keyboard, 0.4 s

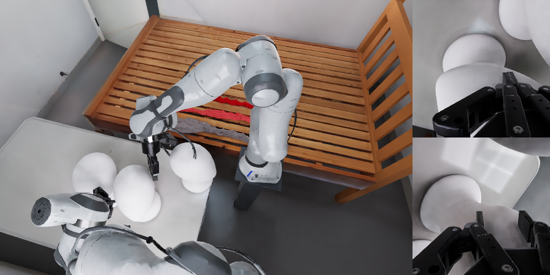R -227 895 340, 2 75 -66, 41 -61 -68, 45. L -382 890 226, 11 94 31, -45 -23 87, 0. Camera 1290, 0 86 51, 100 0 0

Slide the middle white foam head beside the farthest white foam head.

R> d5 r1 s5 e2 l1 x1 L> a6 w11 e2
